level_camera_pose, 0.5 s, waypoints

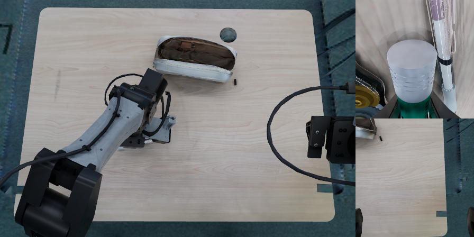R 285 553 136, 2 88 47, 100 -2 -1, 98. L -117 852 192, -24 97 -1, -3 -1 -100, 23. Camera 867, 1 96 26, 100 -2 0
R571638284502588547600498499098 L471713298476597499497499400023

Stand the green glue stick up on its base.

L469700308506599515521514403012
